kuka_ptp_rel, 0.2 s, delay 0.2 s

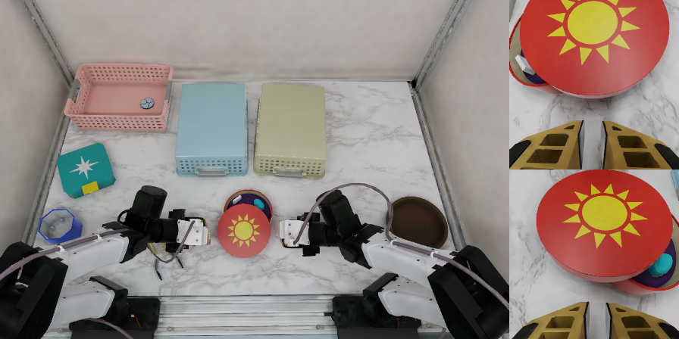R joints 34 66 15 4 -29 -55, 182 -92 57, 25 73 -64, 93 0 36, 13. L joints -24 70 16 3 33 64, 193 107 51, 24 -73 -64, -92 3 -38, 12. Camera -170 -2 969, 51 -2 -86, -1 -100 1

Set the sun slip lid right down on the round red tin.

R: PTP_REL {A1 -0.28, A2 0.08, A3 0.02, A4 -0.07, A5 -0.39, A6 -0.08}
R: GRIP(11.6)
L: PTP_REL {A1 0.07, A2 0.14, A3 0.13, A4 -0.16, A5 0.00, A6 0.24}
L: GRIP(11.8)
